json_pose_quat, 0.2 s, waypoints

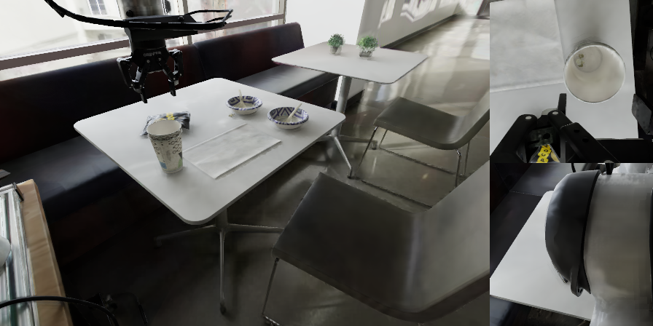R 444 79 209, 1 1 -100, -100 5 -1, 69. Camera 222 -534 442, 51 64 -57, 78 -63 -1
{"arm": {"position": [0.444, 0.079, 0.209], "rotation": [0.006, -0.688, 0.726, 0.000], "gripper": 0.069}}

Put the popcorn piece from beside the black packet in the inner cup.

{"arm": {"position": [0.439, 0.076, 0.209], "rotation": [-0.002, -0.684, 0.729, 0.000], "gripper": 0.088}}
